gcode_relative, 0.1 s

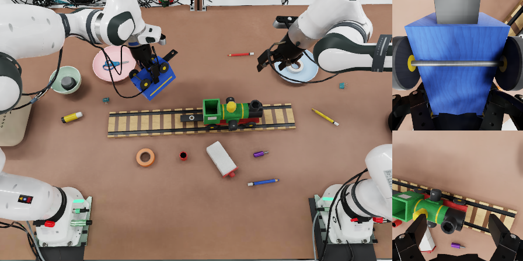R 452 -244 234, 3 29 -96, 22 -93 -28, 87. L 488 201 132, -26 -13 -96, -71 -64 28, 73. Camera -94 16 1035, 36 1 -93, -1 -100 -1

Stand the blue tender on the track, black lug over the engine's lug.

T1 G91 G1 X0.2 Y24.6 Z-1.9 A3.6 B-1.8 C1.7 S87.6
T2 G91 G1 X-2.1 Y-8.4 Z7.0 A-6.7 B1.4 C-2.2 S33.1
